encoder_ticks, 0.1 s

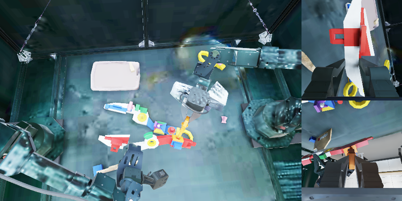R joints -22 -5 20 47 74 -95, -11 -96 218, -62 34 -71, -49 -87 1, 10. L joints -31 21 2 40 94 -18, -71 93 151, 75 -4 -67, 61 -35 71, 24. Camera -168 27 795, 37 -3 -93, -9 -100 -1
1798,1994,2271,2579,2890,968,10,1700,2287,2075,2506,3113,1845,24

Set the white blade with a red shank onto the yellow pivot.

1802,2002,2265,2584,2888,1055,0,1700,2287,2075,2506,3113,1845,11
